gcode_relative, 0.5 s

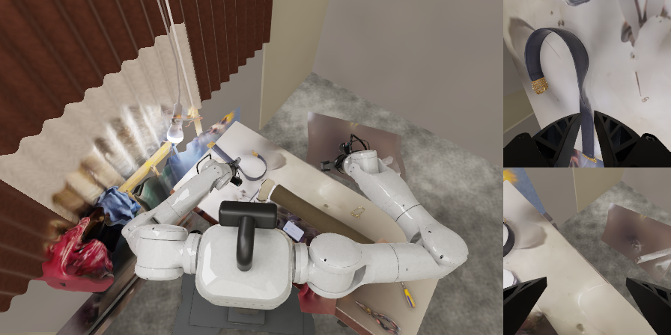R 458 -318 213, 52 14 -84, 25 -97 -1, 89. L 466 102 78, 52 -14 -84, -63 60 -49, 24. Camera -153 -18 1274, 47 3 -88, 8 -100 1

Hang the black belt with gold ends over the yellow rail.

T2 G91 G1 X3.9 Y-7.9 Z-5.5 A2.9 B-0.4 C-2.8 S23.4
